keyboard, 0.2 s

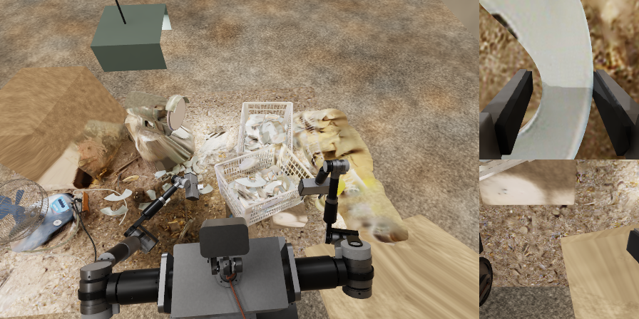R 348 1204 520, -1 100 -4, 100 1 7, 82. L -249 1521 703, 34 92 19, 15 15 -98, 33. Camera 1576, 0 85 53, 100 0 0

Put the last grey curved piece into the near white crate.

L> a10 r38 s9 x33
